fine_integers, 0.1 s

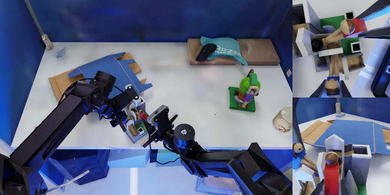R 407 -18 125, 74 66 -15, 67 -75 0, 14. L 410 59 137, 20 -41 -89, -89 -45 1, 14. Camera -6 3 854, 57 -3 -82, -6 -100 0
40666,-1770,12473,-19486,-7452,-16745,1394,41000,5913,13725,24109,-14880,5757,1369

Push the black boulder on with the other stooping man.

41461,-1276,12748,-19542,-7432,-16770,0,40588,7161,14194,24103,-14887,5795,0
